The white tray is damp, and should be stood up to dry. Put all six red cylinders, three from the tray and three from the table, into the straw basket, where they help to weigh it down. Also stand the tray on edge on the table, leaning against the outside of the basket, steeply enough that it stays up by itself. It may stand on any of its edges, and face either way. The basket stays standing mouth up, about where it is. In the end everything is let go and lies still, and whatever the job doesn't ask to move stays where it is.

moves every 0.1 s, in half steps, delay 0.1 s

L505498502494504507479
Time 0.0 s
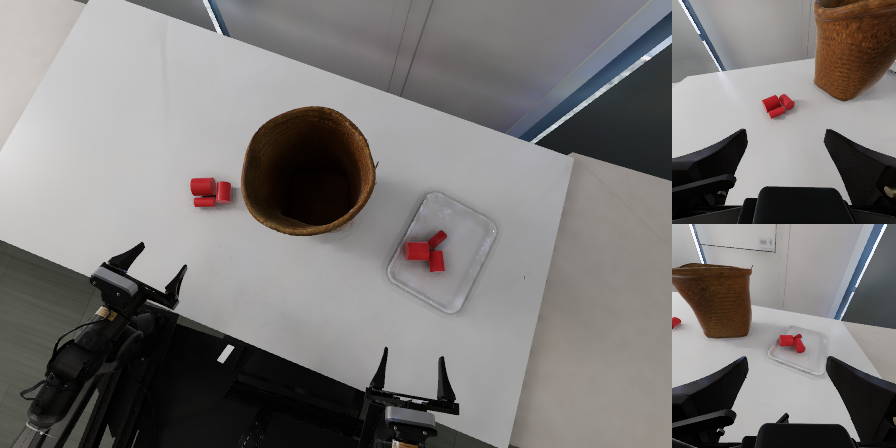C578 R537672218516528595599491486100 L409682267537541583588512455100

L511496502490506514479
L519490510485512523488
L525478516485516527500
L531478527483518528500
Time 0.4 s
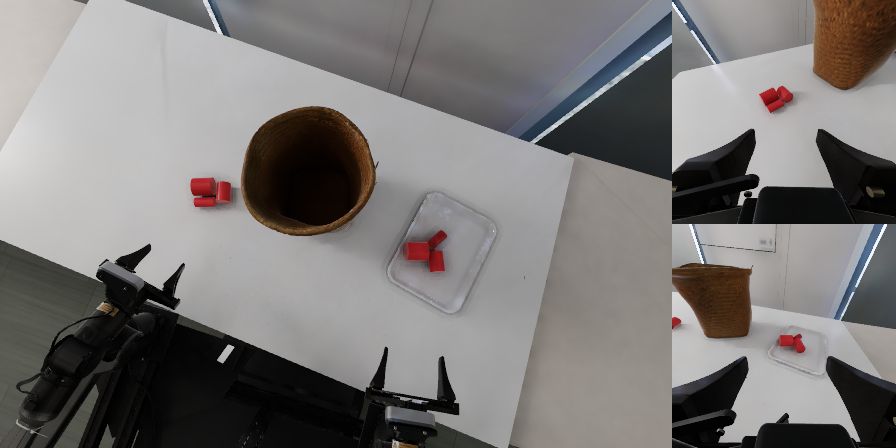C578 R537672218516528595599491486100 L410683267535552578585517450079

L535480532482520530500
L536486538480522531500
L536488544480524531500
L535496549479524529500
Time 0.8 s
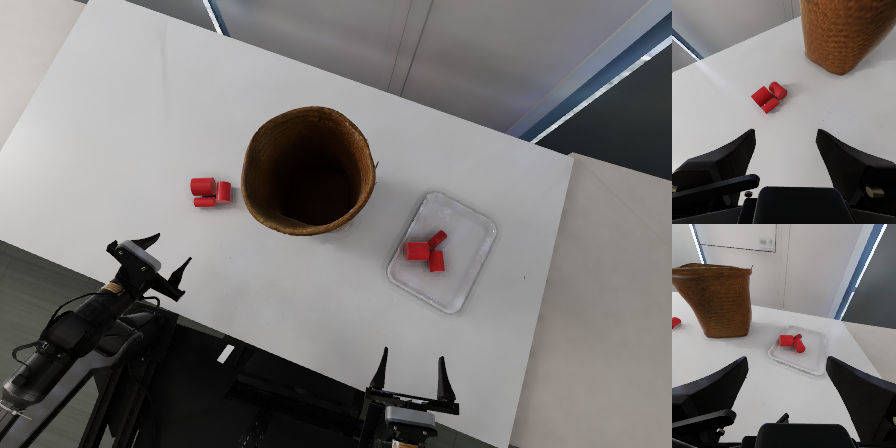C578 R537672218516528595599491486100 L415681272532568566575525438079

L532502550476524528500
L531510553475524529500
L529514555475526529500
L526518558474526527500
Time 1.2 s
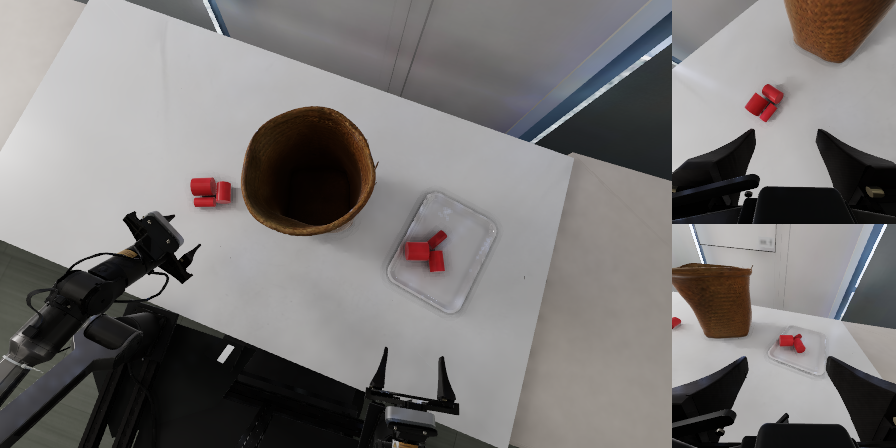C578 R537672218516528595599491486100 L420682282527582551558529423079

L524520559474528527500
L523524562473530525500
L523524562472530523500
L521526562472530521500
